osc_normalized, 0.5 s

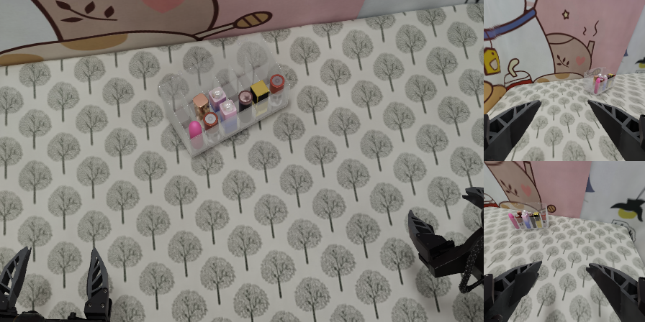R 354 -304 124, 78 22 -59, 26 -97 -2, 79. L 363 194 135, 96 -17 -24, -18 -98 -2, 79. Camera 150 -5 952, 35 -5 -93, -15 -99 0

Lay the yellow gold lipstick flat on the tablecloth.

[0.350, 0.274, 0.015, 0.090, -0.120, 0.078, -1.00, 0.000, 0.000, 0.000, 0.000, 0.000, 0.000, -1.00]
